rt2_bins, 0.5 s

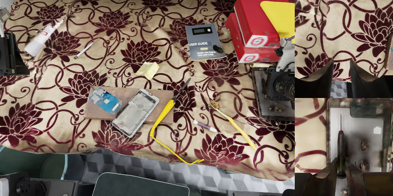R 350 -369 32, 66 -11 -74, -3 -99 12, 13. L 314 379 161, 55 1 -83, 1 -100 0, 27. Camera 54 -1 558, 43 5 -90, 5 -100 -3

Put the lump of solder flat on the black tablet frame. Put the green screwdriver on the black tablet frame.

0 130 128 131 128 126 127 176 128 128 128 128 128 128 177
